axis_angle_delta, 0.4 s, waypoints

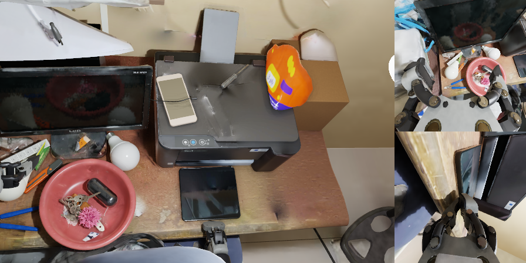R 370 -223 16, 91 -1 -42, 42 -1 91, 0. L 461 244 305, 82 -12 -56, -15 -99 -1, 121. Camera 144 5 1037, 44 -18 -88, -8 -98 16

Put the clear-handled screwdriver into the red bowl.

right position: -0.1 0.1 2.7; rotation: 0.69 0.19 -0.70 1.4; gripper: 1.5
